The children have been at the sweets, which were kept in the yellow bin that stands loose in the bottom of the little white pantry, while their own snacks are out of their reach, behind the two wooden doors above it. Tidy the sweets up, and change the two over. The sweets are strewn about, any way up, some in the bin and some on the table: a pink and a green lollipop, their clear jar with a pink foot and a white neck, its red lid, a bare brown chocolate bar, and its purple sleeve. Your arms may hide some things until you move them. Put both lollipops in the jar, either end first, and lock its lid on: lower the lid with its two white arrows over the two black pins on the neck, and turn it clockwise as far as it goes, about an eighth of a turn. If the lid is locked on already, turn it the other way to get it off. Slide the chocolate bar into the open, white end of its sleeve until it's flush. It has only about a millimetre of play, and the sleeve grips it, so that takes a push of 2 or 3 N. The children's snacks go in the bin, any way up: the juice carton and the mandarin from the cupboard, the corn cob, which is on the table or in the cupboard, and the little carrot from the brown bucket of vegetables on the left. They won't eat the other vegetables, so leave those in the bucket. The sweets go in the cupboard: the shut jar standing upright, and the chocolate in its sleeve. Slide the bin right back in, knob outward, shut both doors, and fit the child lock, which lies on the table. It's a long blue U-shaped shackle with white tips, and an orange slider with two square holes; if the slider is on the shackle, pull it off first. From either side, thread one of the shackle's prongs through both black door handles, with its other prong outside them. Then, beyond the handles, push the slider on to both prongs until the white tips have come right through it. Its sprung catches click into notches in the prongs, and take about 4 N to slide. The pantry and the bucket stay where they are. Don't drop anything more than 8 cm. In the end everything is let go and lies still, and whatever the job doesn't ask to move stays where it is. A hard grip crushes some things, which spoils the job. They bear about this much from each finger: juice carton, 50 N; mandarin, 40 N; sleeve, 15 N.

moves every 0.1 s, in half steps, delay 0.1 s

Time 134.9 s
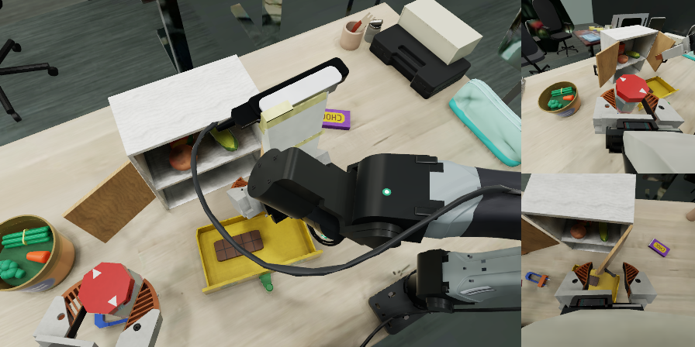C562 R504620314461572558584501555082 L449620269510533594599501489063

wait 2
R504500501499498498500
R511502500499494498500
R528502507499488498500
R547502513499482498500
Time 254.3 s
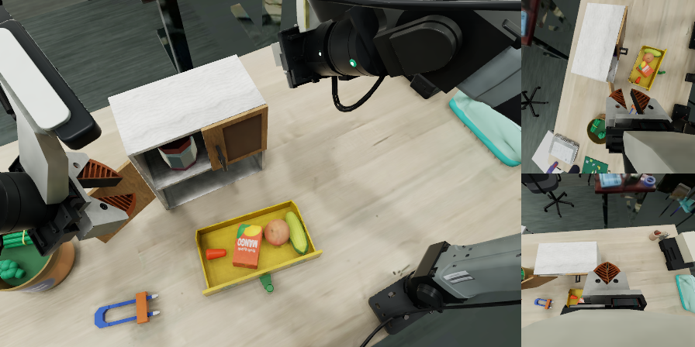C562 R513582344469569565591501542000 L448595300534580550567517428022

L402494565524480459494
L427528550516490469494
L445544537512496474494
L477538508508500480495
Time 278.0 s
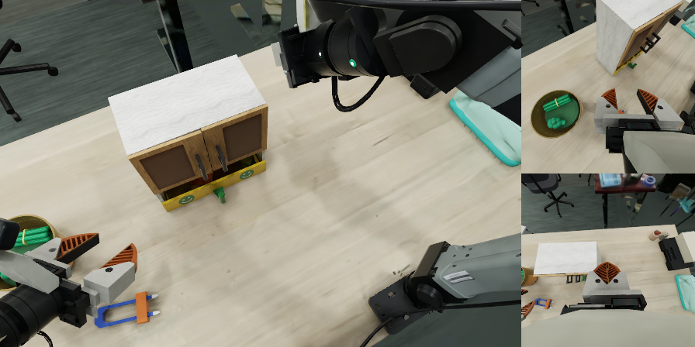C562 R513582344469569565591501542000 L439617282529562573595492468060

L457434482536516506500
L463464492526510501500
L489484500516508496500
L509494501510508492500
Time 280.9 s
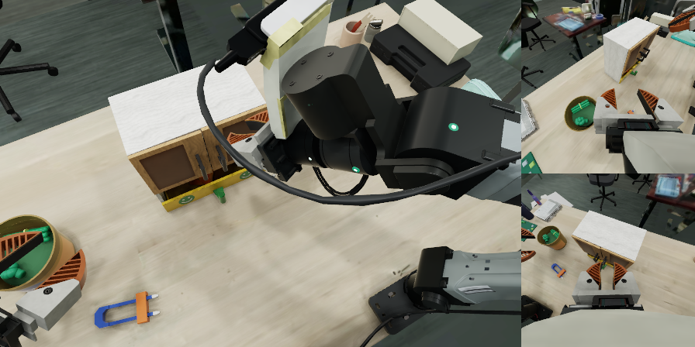C562 R490602312430562536549504587039 L430608279531550581593501463062

R428590367503428508515
R432592367503430508510
R435600368503432508514
R438614371504434505510
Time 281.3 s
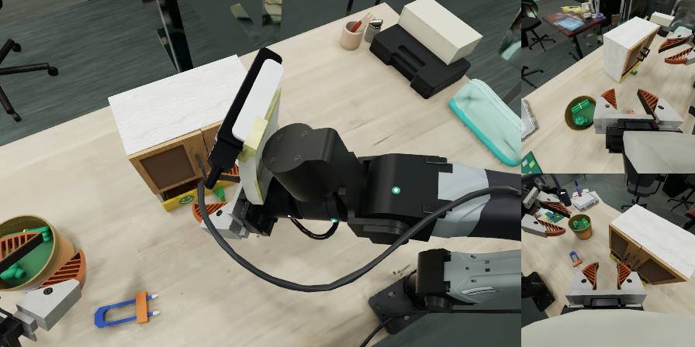C562 R477612297417553516522504598055 L430608279531551580593501463062

R440626375505438502513
R440630377506440500509
R442634387505448496511
R443638395506454494508
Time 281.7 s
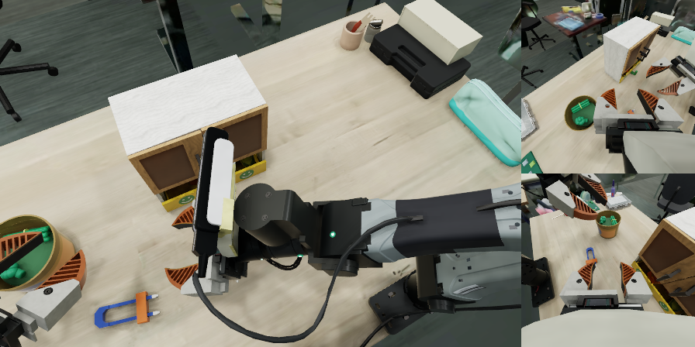C562 R464630280413548494493500600071 L430608279531551580593501463062

R450630414503464490506
R454618432502474487500
R451578452501482491500
R440538464499488498500
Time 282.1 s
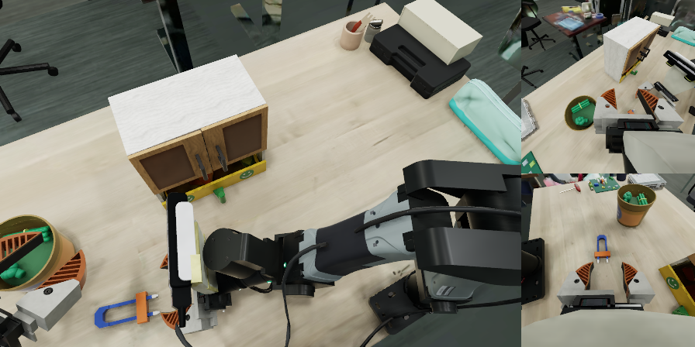C562 R456655270419557483480500598076 L430608279531551580593501463062

R449512472499492503500
R461504476498492505500
R476500481499494503500
R482498485
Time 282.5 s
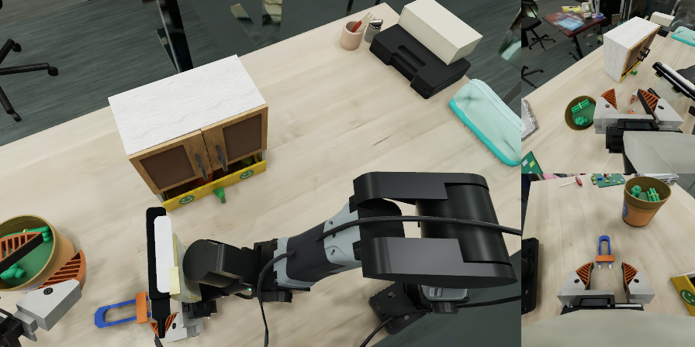C562 R452657268419557482478500598076 L430608279531551580593501463062

R486494486
R489496487
R491500486
R491500486
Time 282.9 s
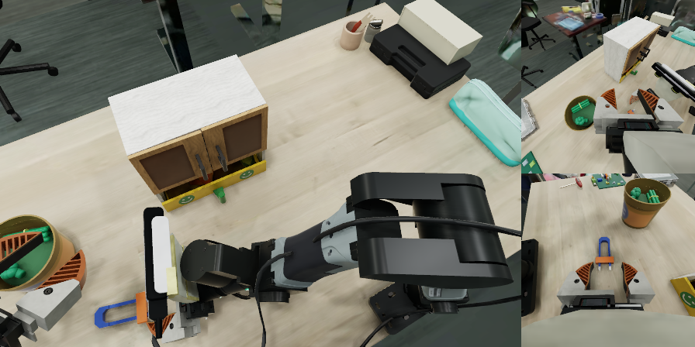C562 R451656268419556482478500598076 L430608279531551580593501463062

R493500488
R497500492
R498500494
hold
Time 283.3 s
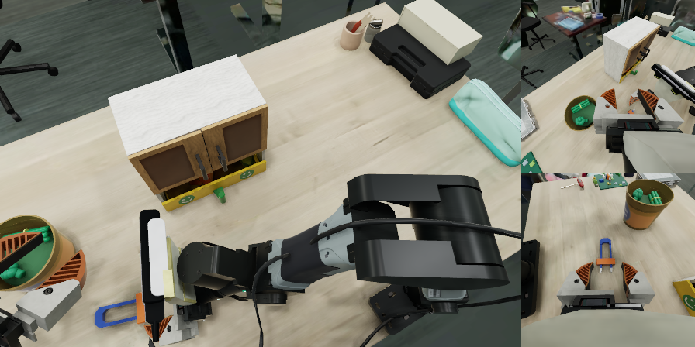C562 R450656267419556481477500597076 L430608279531551580593501463062

hold
hold
hold
hold
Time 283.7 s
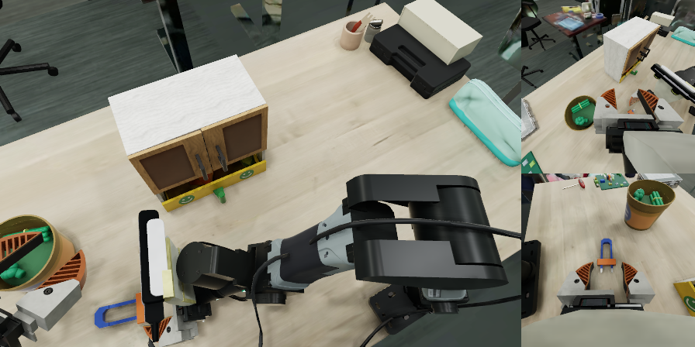C562 R450656267419556480476500597076 L430608279531551580593501463062

R496502499
R490506497
R483510494
R479514490
R478512493
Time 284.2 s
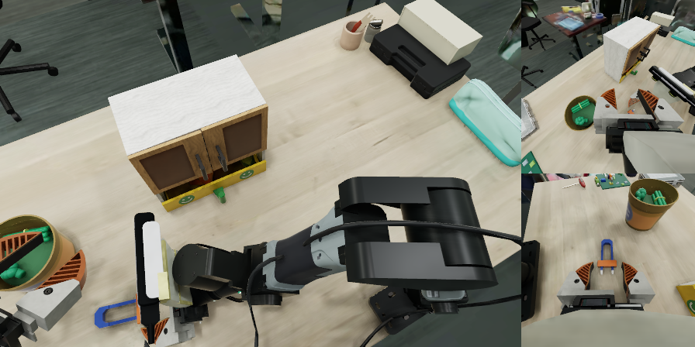C562 R447658265420556479475500597076 L430608279531551580593501463062

R482510496
R485504501
R488500502
R493498505
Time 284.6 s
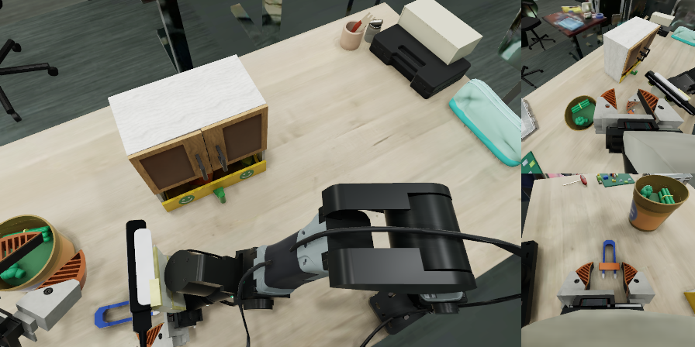C562 R445660264421557478474501597076 L430608279531551580593501463062

R494496506
R496496508
R496496508
R496496508
R496498506
R498500505
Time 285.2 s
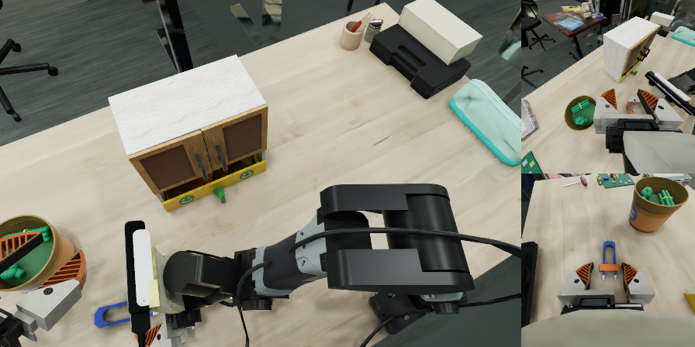C562 R445659264420556479475500597076 L430608279531551580593501463062

hold
hold
hold
hold
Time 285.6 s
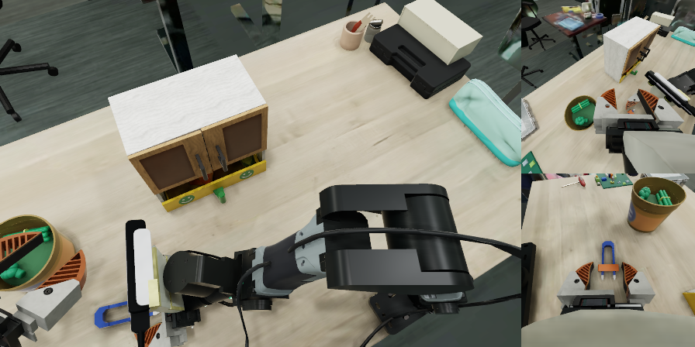C562 R445659264420556480476500597076 L430608279531551580593501463062

hold
R500500500498498501462
R500500500498498501462
R502500499500498500482
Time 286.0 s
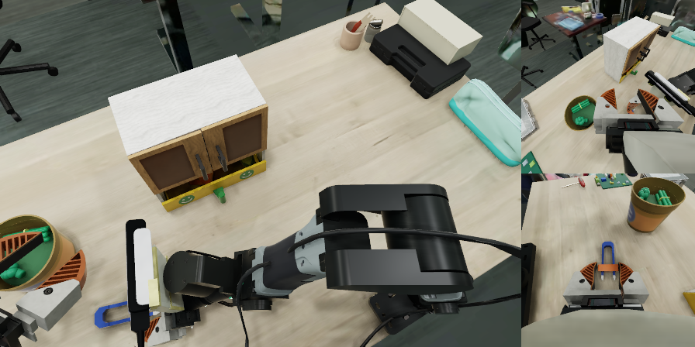C562 R444659264419556480476500597053 L430608279531551580593501463062

R503500501500500500486
R502500499500500500486
R502500499500500500486
R504498501499500498490
R509496501501500496490
R509476501500500494490
R511456500500500494490
R509432501
